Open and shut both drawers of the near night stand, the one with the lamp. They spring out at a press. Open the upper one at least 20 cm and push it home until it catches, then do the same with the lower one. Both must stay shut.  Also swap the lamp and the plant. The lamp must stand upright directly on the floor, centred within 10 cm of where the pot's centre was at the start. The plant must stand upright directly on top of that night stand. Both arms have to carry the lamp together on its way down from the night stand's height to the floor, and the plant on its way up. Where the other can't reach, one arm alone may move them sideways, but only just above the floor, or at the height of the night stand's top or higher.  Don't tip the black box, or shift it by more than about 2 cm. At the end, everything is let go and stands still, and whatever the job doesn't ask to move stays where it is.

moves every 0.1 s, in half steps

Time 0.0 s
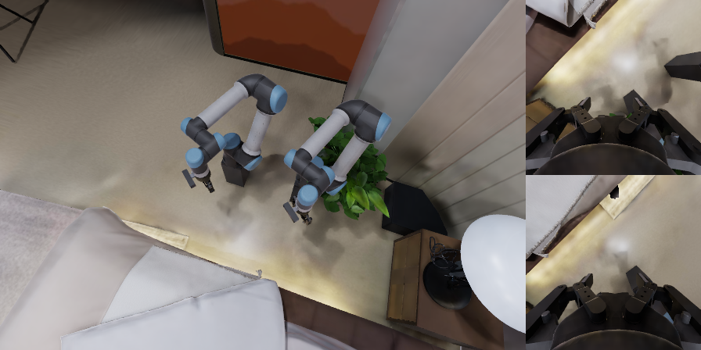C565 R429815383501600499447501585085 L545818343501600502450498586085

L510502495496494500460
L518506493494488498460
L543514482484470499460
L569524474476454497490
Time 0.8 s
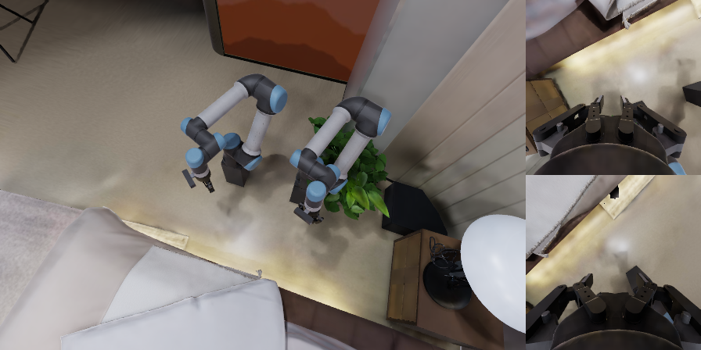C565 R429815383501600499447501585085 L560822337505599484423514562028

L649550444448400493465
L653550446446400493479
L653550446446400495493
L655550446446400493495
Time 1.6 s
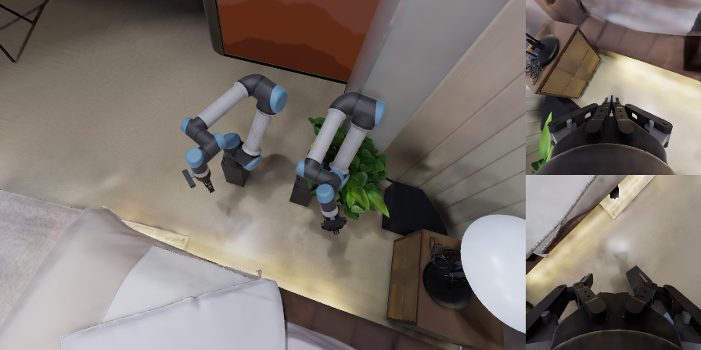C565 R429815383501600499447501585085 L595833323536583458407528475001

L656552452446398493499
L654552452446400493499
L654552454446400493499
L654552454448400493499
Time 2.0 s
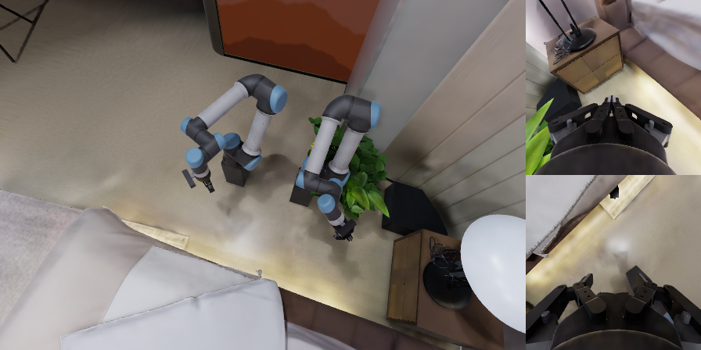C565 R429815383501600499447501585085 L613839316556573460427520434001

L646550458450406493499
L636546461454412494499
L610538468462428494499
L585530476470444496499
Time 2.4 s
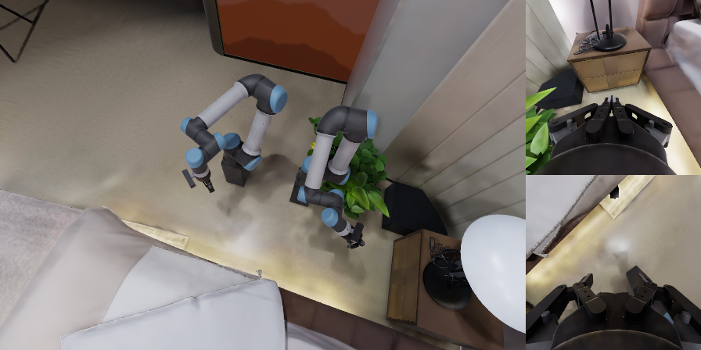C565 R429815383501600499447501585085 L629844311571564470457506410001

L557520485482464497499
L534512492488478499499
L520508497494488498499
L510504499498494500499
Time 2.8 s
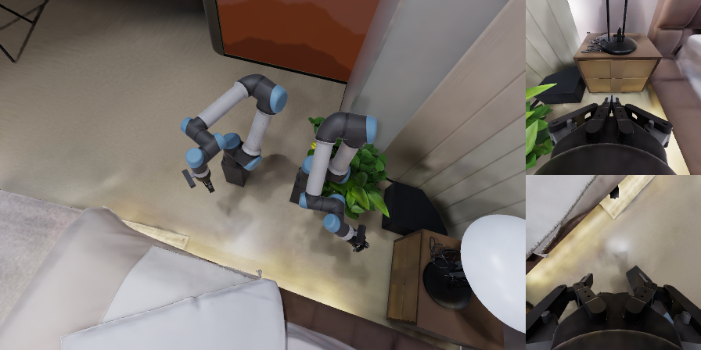C565 R429815383501600499447501585085 L634846309574562474467500406001

L506502500
L504502502
hold
hold
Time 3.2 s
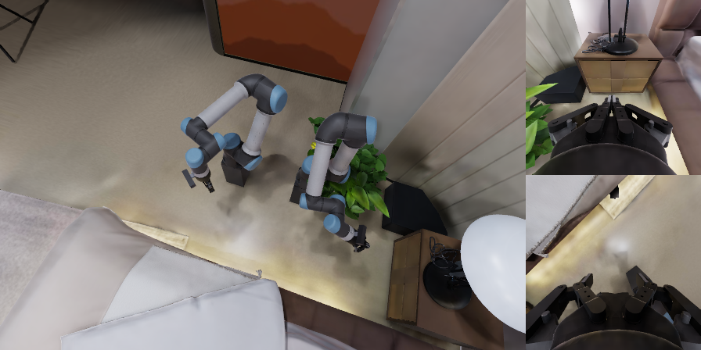C565 R429815383501600499447501585085 L635846309575562475468500405001

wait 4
L522512497
L544522496
L588544491500500504499
L626564487502500506499
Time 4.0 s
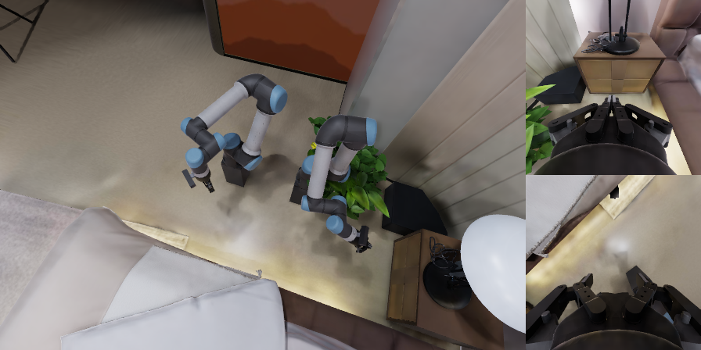C565 R429815383501600499447501585085 L639849309574562476469500405001

L655578486502500508499
L673586483503500510499
L683590482503500510499
L687592482503500510499
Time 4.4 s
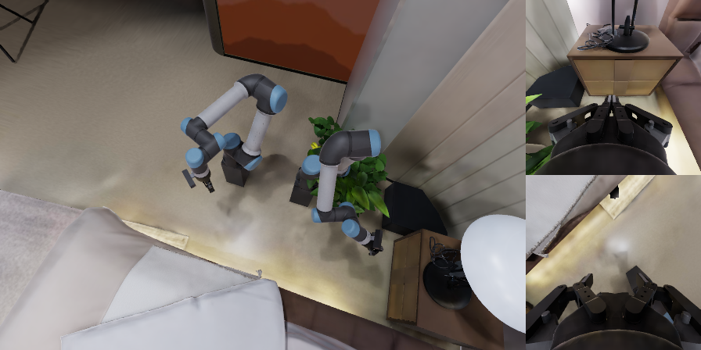C565 R429815383501600499447501585085 L659859307572566477469501405001

L689594482502502508499
L689594482502502508499
L689592482502502508499
L687590482502500508499
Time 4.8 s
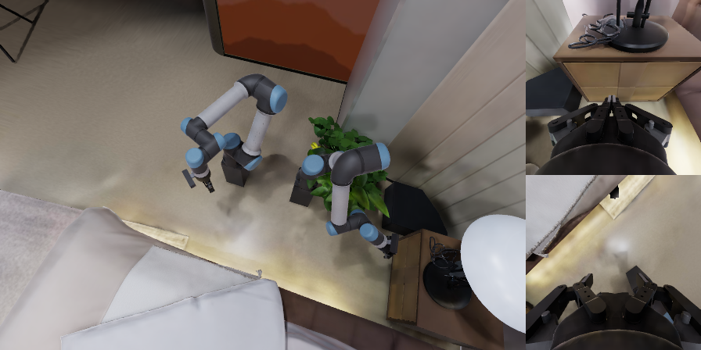C565 R429815383501600499447501585085 L681870305569569477468501405001

L663572481500500506499
L641554481
L613534480
L593518479
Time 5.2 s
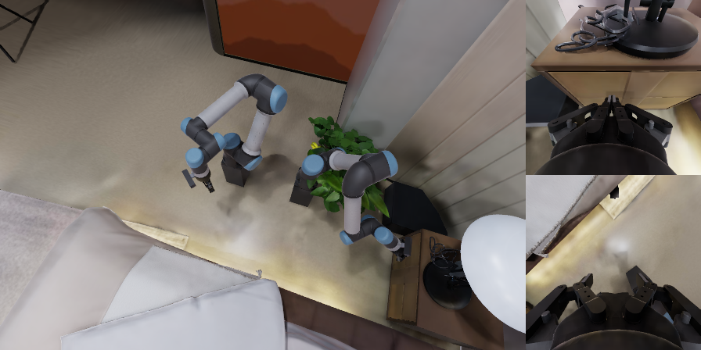C565 R429815383501600499447501585085 L699877302567570478469500405001

L569508482
L551504485
L535502488
L526500491
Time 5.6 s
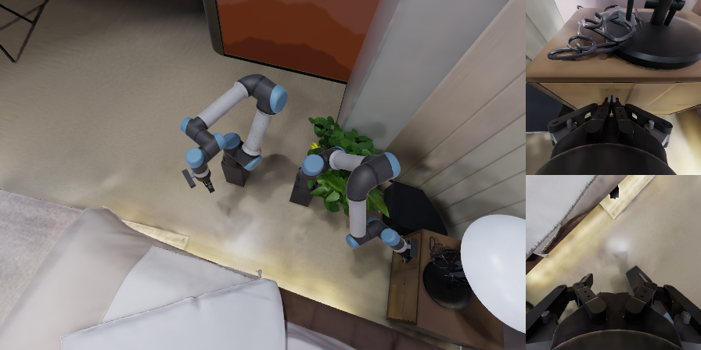C565 R429815383501600499447501585085 L706878300567570478469500405001

L518500493
L516500495
L514500495
L514502495
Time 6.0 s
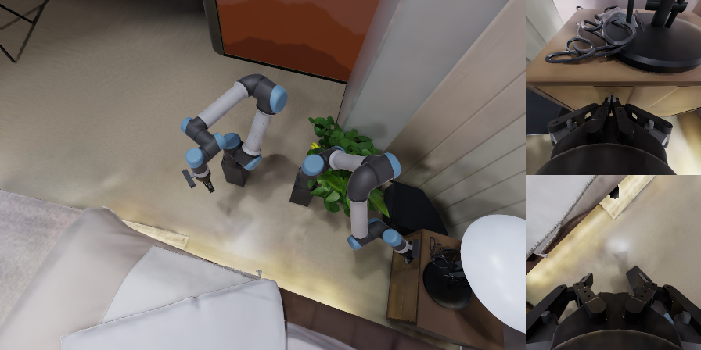C565 R429815383501600499447501585085 L707878300567570477468500405001

L514502495
L514502495
L512500495
L510500495
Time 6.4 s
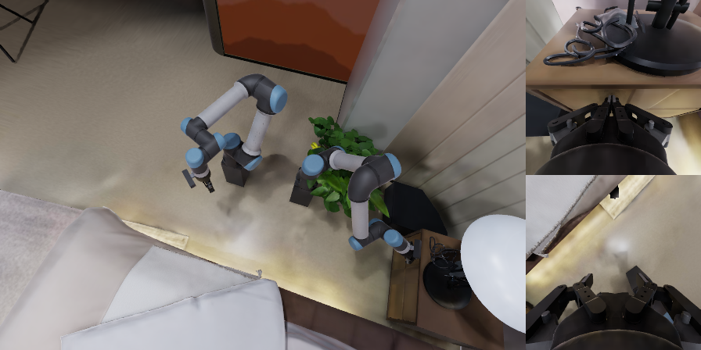C565 R429815383501600499447501585085 L709878299567570477468500405001

L508500498
L500500500
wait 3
L415492526
L331486555
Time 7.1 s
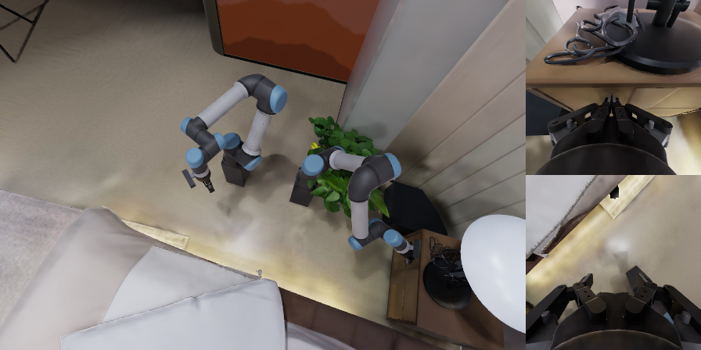C565 R429815383501600499447501585085 L706878300567571478469500405001

L331452555
L358420545
L433406524
L498404502
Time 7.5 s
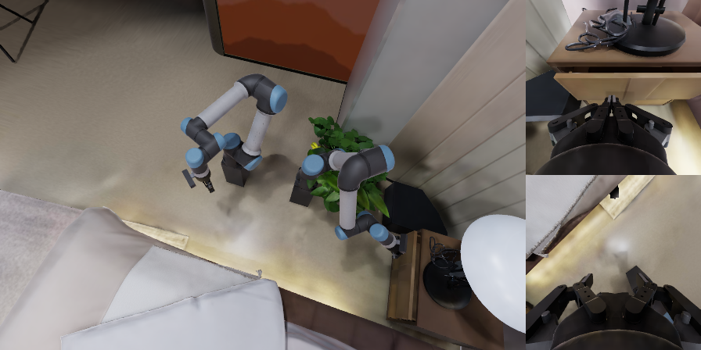C565 R429815383501600499447501585085 L690871306567571478469500405001

L520428493
L524450491
L518468493
L510482495
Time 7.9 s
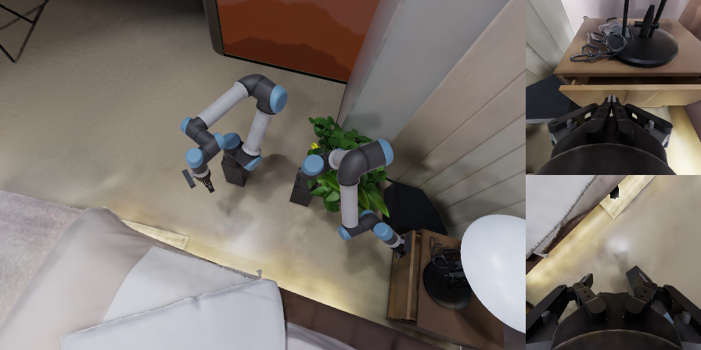C565 R429815383501600499447501585085 L692865305567571478469500405001

L506488498
L502492498
L500494500
hold
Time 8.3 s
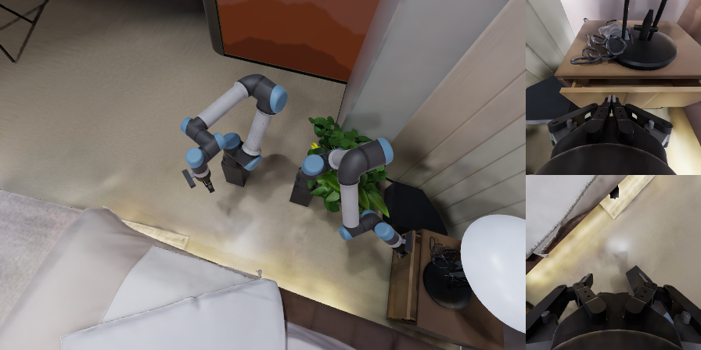C565 R429815383501600499447501585085 L693863305567570478468500405001

hold
hold
L498504500
L498504500
L498504500
L498504500
L500504500
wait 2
L512504495
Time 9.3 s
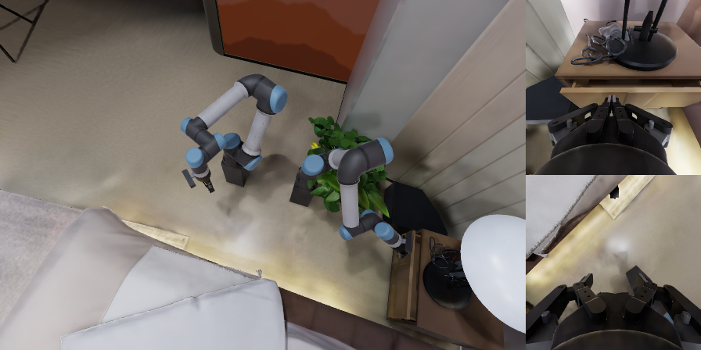C565 R429815383501600499447501585085 L693863305568570477468500405001

L526506491
L553508483502500502499
L577508474
L583512474
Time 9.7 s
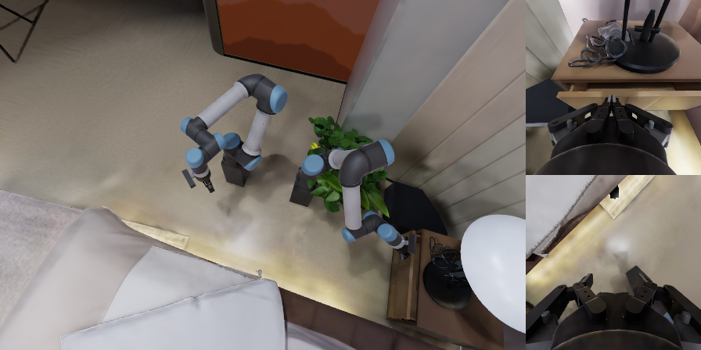C565 R429815383501600499447501585085 L697864303567571478468500405001

L583518474
L561522481
L543526488
L526526495
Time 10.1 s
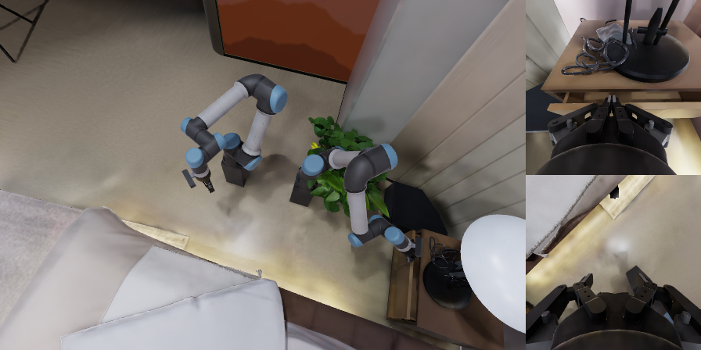C565 R429815383501600499447501585085 L705867300567571478468500405001

L516526497
L508522500502500504499
L502522502502500506499
L496524504505500510499
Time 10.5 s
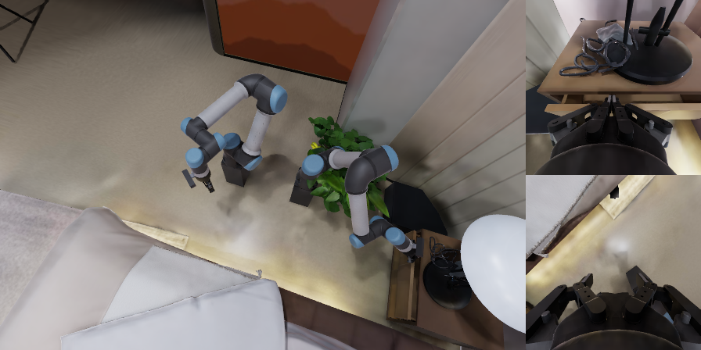C565 R429815383501600499447501585085 L706867300567571478469500405001

L492526504505502512499
L490528505507502514499
L488530507507502514499
L488532507507502516499
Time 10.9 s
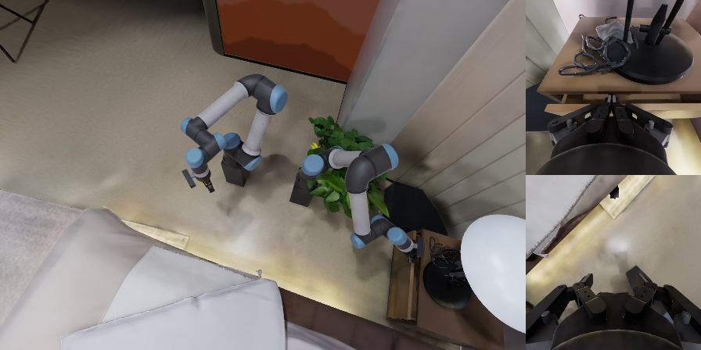C565 R429815383501600499447501585085 L706867300565573478469499405001

L486534507507500516499
L482536507509500516499
L480538509509500518499
L469540514509500520499
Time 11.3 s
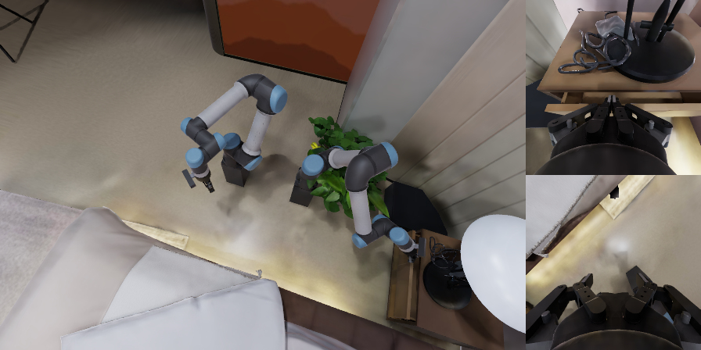C565 R429815383501600499447501585085 L705867300562576479469499405001

L457542516511502521499
L437542523509502522499
L417544530509502520499
L398542535509502516499
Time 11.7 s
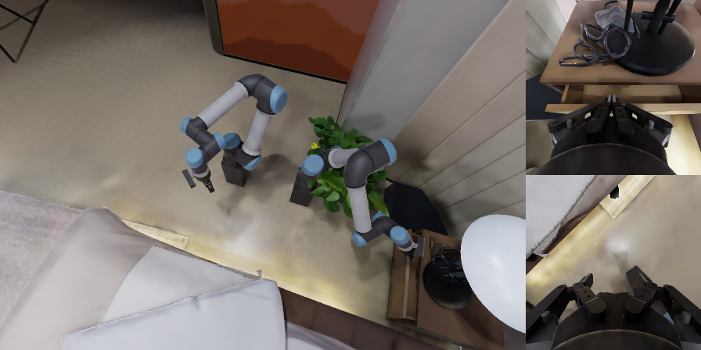C565 R429815383501600499447501585085 L700867302557580480469499405001

L384542540509502514499
L376542544507500510499
L500500500500500500499
L500500500
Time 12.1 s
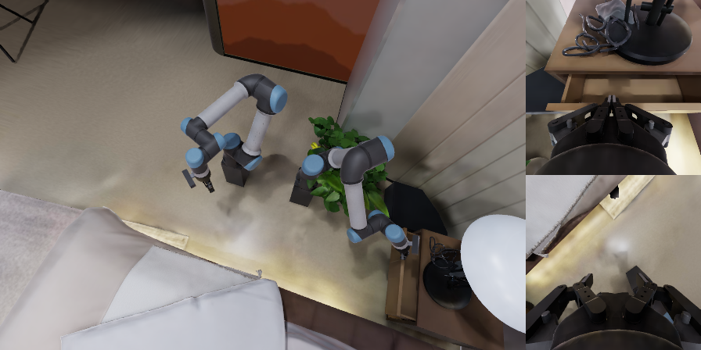C565 R429815383501600499447501585085 L694867304555581481469499405001

L524496493
L537498488
L532498490
L522500495
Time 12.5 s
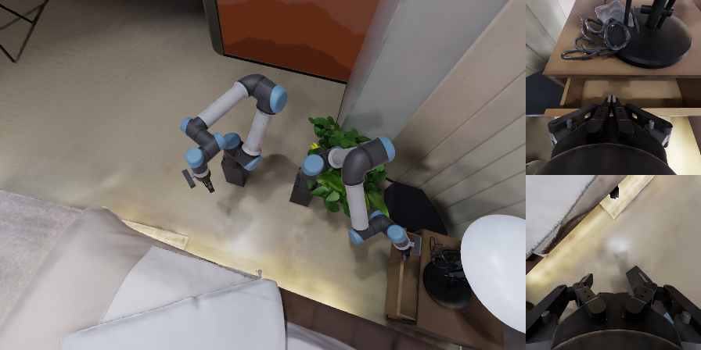C565 R429815383501600499447501585085 L697867303556581481469499405001

L514500497
L508500500
L506500500
L504498500
L504498500
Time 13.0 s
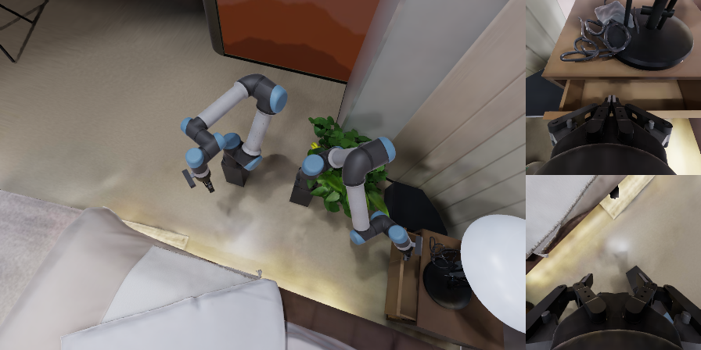C565 R429815383501600499447501585085 L698867303556581481469499405001

hold
hold
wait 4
L500500500502500504499
L502500500504500508499
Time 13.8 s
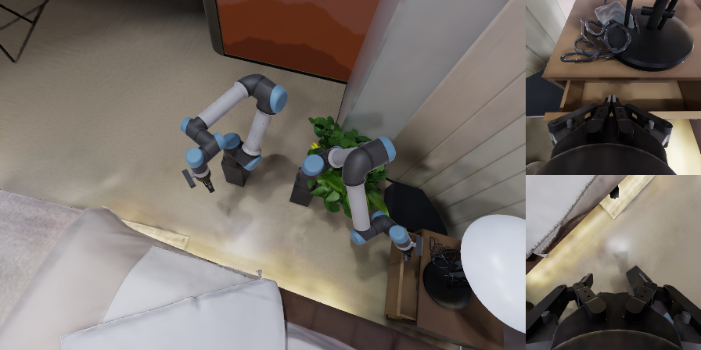C565 R429815383501600499447501585085 L698867303555581481469499405001

L504500500505500514499
L506498498507500518499
L508496498507500520499
L510494497507500522499
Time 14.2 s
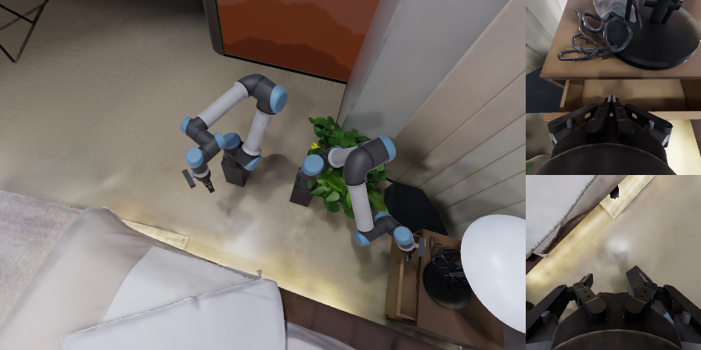C565 R429815383501600499447501585085 L699868302549585484469500405001

L510492497507500522499
L510492497507500522499
L510492497507500522499
L508494498507502522499
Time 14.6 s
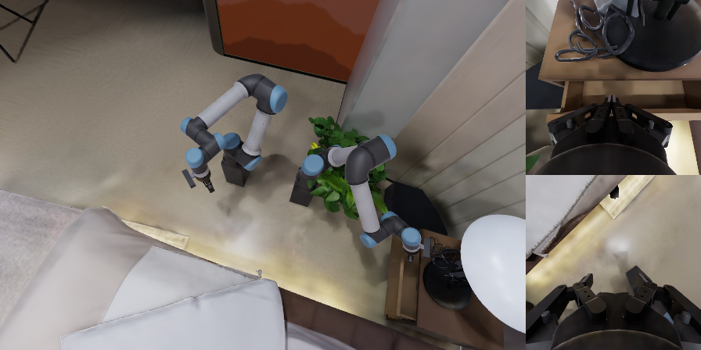C565 R429815383501600499447501585085 L700867302541590486469500405001

L508496498507502522499
L508498498507502520499
L506498498505500514499
L504500500505500510499
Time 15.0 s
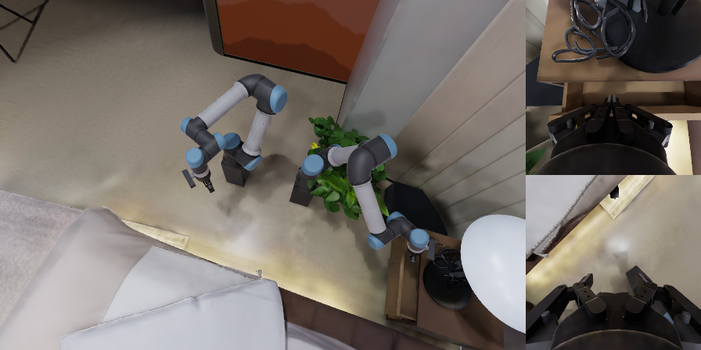C565 R429815383501600499447501585085 L701867302534593489468500405001

hold
hold
hold
hold
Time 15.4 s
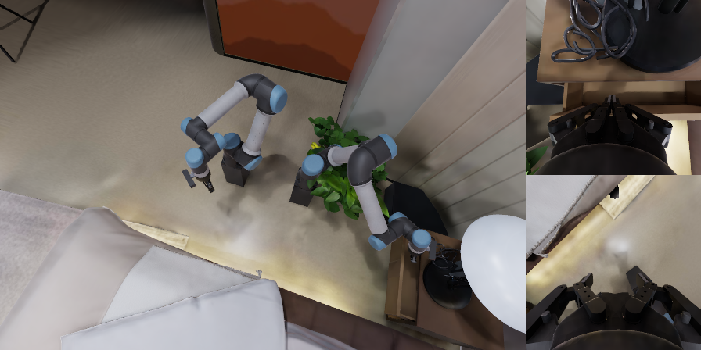C565 R429815383501600499447501585085 L701867302532594490468501405001

hold
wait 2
L498506500
L494512500
L488524503
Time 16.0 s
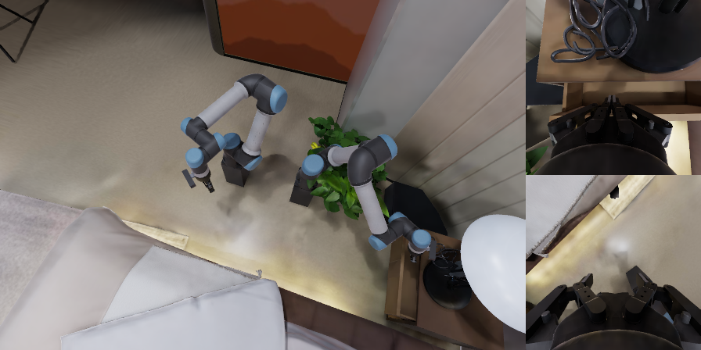C565 R429815383501600499447501585085 L701867302532594490468501405001

L484534505
L478540507
L474540507
L470532508
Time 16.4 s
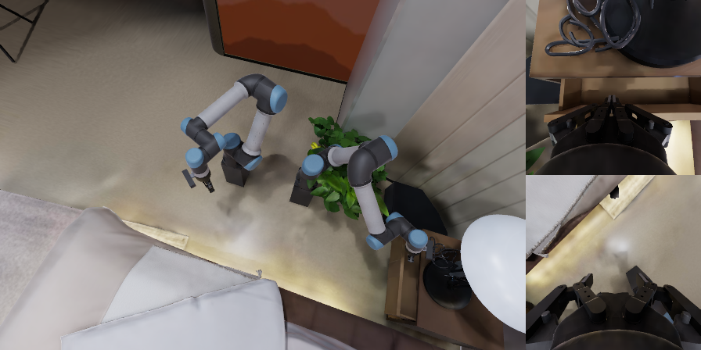C565 R429815383501600499447501585085 L699871303532594490468500405001

L466522508
L460514510
L455508512
L447502515
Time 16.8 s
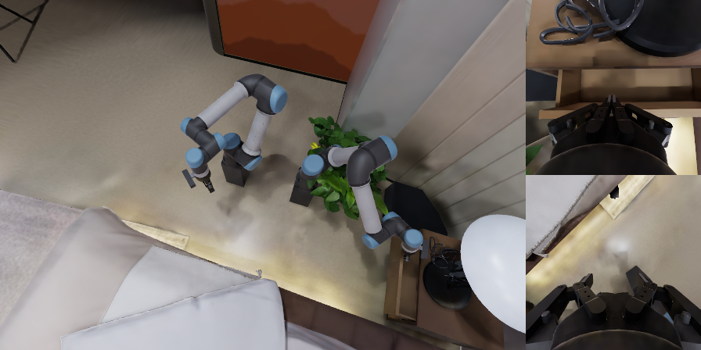C565 R429815383501600499447501585085 L695874304532594490468501405001

L439498517
L433498520
L429496522
L427496522
